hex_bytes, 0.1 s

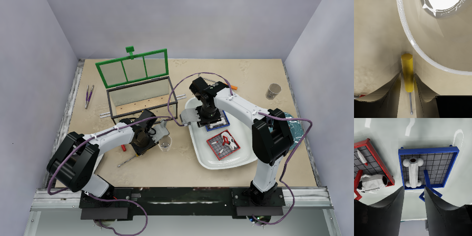R 154 884 468, -3 100 8, -29 -8 95, 31. L -154 961 350, 15 98 12, 53 2 -85, 20. Camera 976, 0 88 47, 100 0 0

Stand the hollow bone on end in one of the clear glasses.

800800800800800800A257F58097FA800800800FFF
